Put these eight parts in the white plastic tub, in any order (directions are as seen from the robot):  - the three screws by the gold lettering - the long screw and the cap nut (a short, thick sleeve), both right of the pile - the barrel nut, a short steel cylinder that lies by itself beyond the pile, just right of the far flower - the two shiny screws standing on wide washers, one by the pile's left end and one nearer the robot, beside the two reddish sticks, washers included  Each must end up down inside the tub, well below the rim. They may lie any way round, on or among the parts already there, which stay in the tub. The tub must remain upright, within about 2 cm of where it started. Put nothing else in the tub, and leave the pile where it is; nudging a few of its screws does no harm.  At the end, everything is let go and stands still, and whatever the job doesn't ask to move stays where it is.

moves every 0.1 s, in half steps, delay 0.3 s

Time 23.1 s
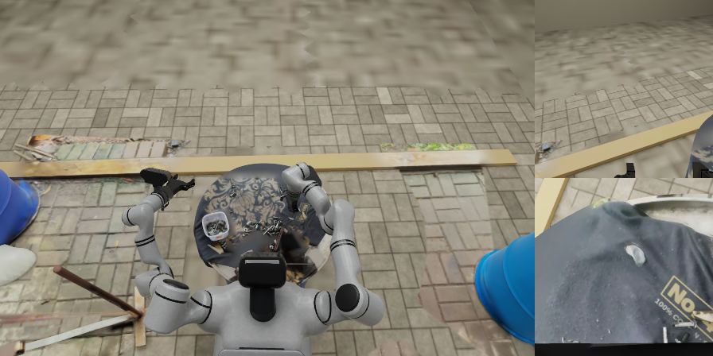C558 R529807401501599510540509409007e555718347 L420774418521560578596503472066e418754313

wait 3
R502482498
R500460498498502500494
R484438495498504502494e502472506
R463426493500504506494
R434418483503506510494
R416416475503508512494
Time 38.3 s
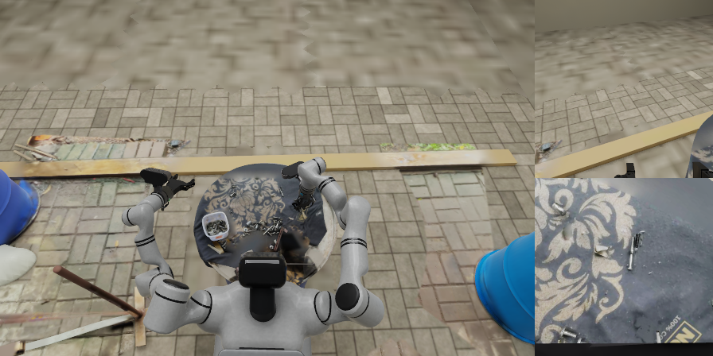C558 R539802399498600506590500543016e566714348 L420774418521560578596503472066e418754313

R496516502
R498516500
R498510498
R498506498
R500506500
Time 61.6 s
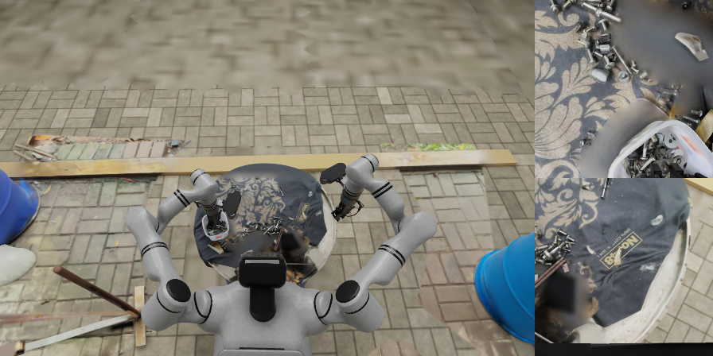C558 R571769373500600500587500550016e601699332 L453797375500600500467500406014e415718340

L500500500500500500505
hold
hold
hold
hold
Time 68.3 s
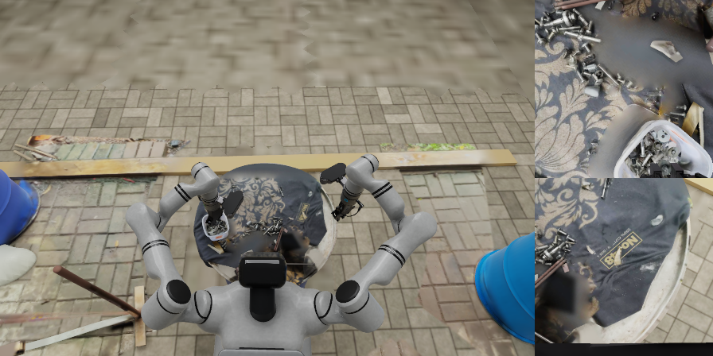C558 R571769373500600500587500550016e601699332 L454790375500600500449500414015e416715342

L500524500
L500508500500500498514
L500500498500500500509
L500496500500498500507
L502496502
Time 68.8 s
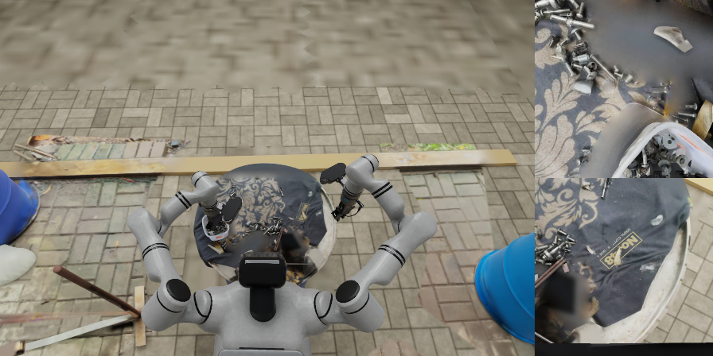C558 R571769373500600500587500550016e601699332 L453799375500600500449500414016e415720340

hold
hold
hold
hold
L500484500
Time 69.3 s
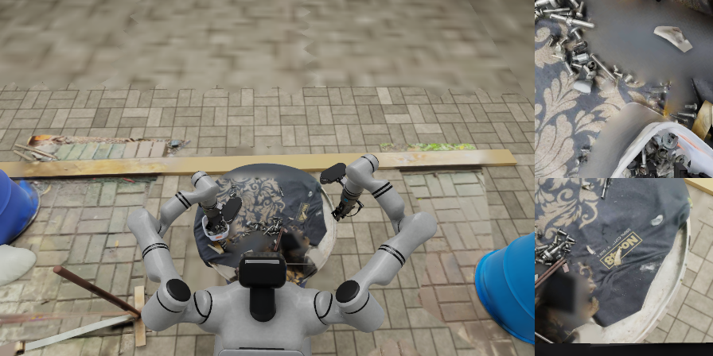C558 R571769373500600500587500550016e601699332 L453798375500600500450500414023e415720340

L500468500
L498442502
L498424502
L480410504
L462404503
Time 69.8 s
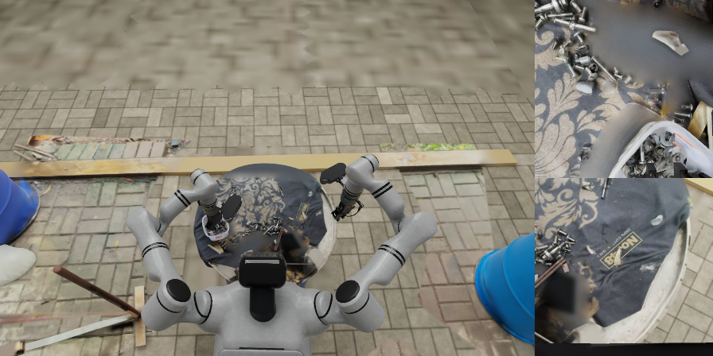C558 R571769373500600500587500550016e601699332 L453792375500600499450499413023e415716340

L442424503
L436446503
L438470501
L446480500
L462490499
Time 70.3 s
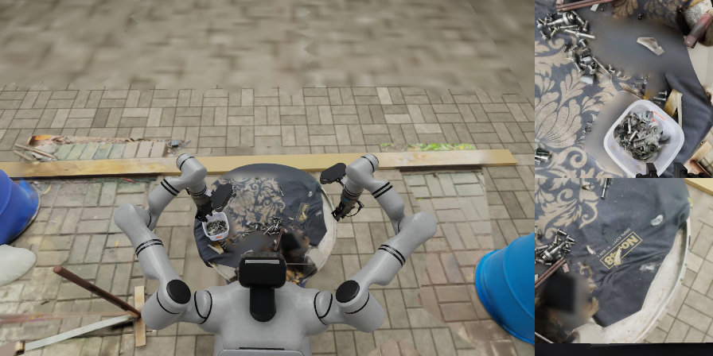C558 R571769373500600500587500550016e601699332 L444773375500600500449500414023e411707340

L474494500
L488498501e487484491
L494498500e491486493
L498496502
hold
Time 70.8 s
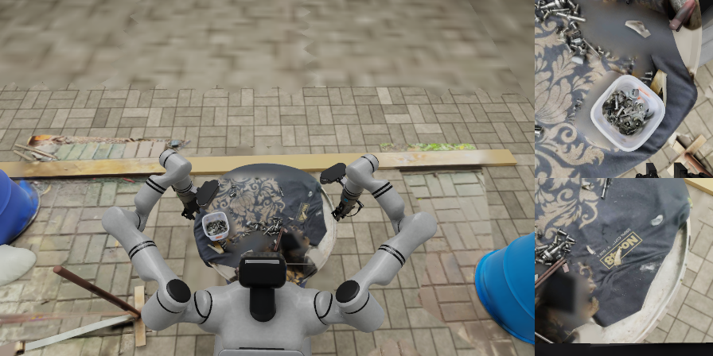C558 R571769373500600500587500550016e601699332 L436771375500600499450499413023e406703337

hold
hold
hold
hold
hold
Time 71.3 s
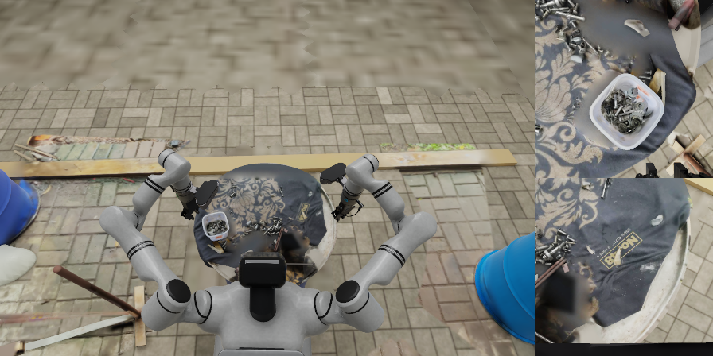C558 R571769373500600500587500550016e601699332 L436770375500600500450500413023e405702336

hold
hold
hold
hold
hold
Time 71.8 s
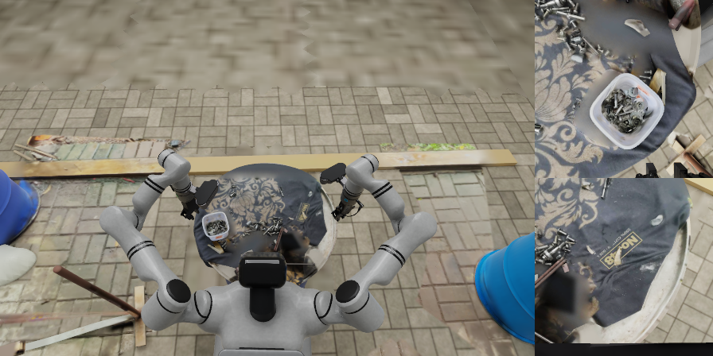C558 R571769373500600500587500550016e601699332 L436770375500600500450500413023e405702336

hold
hold
hold
hold
hold
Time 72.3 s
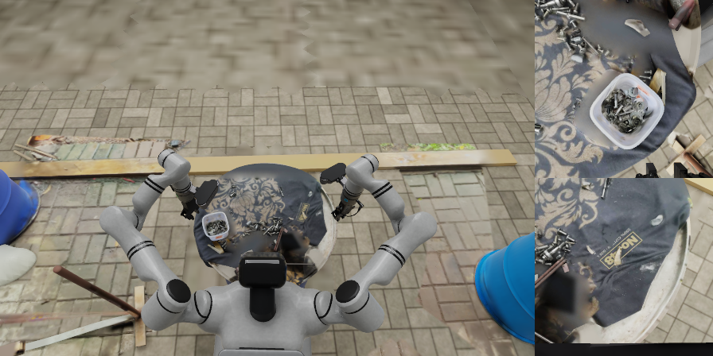C558 R571769373500600500587500550016e601699332 L436770375500600500450500413023e405702336

done
